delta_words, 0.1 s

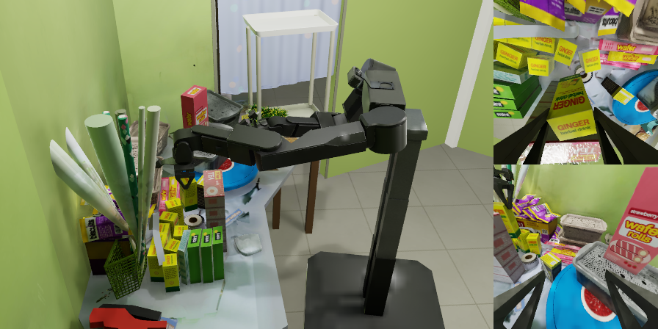R -43 1043 1716, -95 21 -23, -26 -12 96, 88. L -217 1022 1392, -2 100 5, -18 -5 98, 60. Camera 1254, 0 56 83, 100 0 0

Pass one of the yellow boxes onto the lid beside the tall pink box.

R left 21 down 7 near 20 tipaway 1 ccw 5 close 1 L left 8 up 21 away 5 tipnear 2 cw 6 tipleft 3 close 7
